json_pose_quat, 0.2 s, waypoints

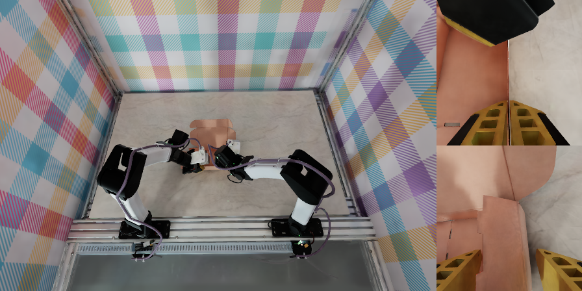R 301 -30 46, 63 19 -75, 0 -97 -25, 59. L 265 81 31, -1 -64 -76, -100 -1 2, 1. Camera -162 0 963, 50 0 -86, -1 -100 -1
{"right": {"position": [0.301, -0.030, 0.046], "rotation": [0.117, -0.935, 0.041, -0.332], "gripper": 0.059}, "left": {"position": [0.265, 0.081, 0.031], "rotation": [0.248, 0.670, -0.658, 0.237], "gripper": 0.001}}

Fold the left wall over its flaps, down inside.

{"right": {"position": [0.303, -0.028, 0.061], "rotation": [0.160, -0.924, 0.056, -0.343], "gripper": 0.057}, "left": {"gripper": 0.000}}
